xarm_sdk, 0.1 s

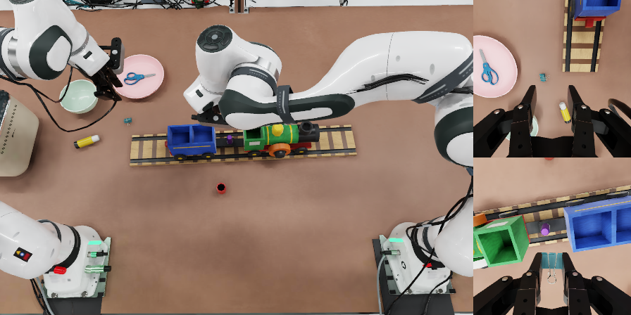R 349 59 203, 2 0 -100, 13 99 1, 26. L 428 372 242, 1 -13 -99, -100 -5 0, 43. Camera -94 16 1035, 36 1 -93, -1 -100 -1
right.set_servo_cartesian([349.3, 59.3, 202.6, 179.7, 1.4, 172.6])
right.set_gripper_position(250)
left.set_servo_cartesian([427.7, 372.1, 242.0, -179.9, -7.5, -87.4])
left.set_gripper_position(422)

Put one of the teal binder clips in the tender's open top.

right.set_servo_cartesian([352.3, 88.5, 197.9, 179.8, -0.1, 175.6])
right.set_gripper_position(1)
left.set_servo_cartesian([427.7, 372.2, 241.9, -180.0, -7.5, -87.3])
left.set_gripper_position(424)
